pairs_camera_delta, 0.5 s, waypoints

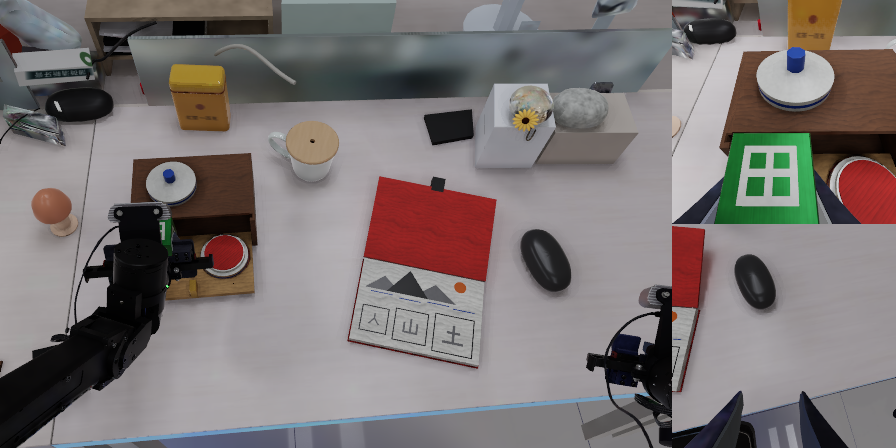R 383 158 742, 4 -17 98, 99 16 -2, 39. L -266 24 853, -14 -49 86, 99 -6 12, 48. Camera 865, 7 -50 -86

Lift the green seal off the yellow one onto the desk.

R: position x=+0 y=+0 z=+0 rotation rx=+0.0 ry=+0.1 rz=+0.0 grip=+1 | L: position x=+28 y=+134 z=-57 rotation rx=-0.4 ry=+8.6 rz=+14.4 grip=-45
